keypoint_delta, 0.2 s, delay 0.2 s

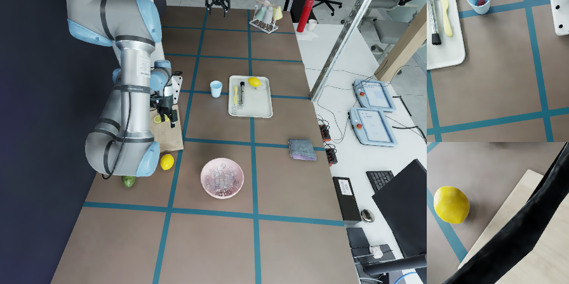R -234 910 742, -3 92 -39, -69 27 67, 87. L 32 659 1401, 0 100 0, -96 0 27, 87. Camera 1013, 1 82 57, 100 -1 0

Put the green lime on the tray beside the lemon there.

R380545386517502507458470440 L500500500496500501504500499
